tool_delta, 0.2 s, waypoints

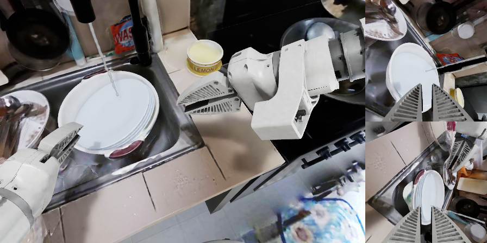R 5 333 238, -75 63 19, -61 -78 17, 20. L -219 361 190, 3 53 85, 44 -77 46, 20. Base. Camera 497, -1 86 51, 100 1 0

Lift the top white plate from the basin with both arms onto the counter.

R500500500500500500501 L500500500500500500499 B510500500
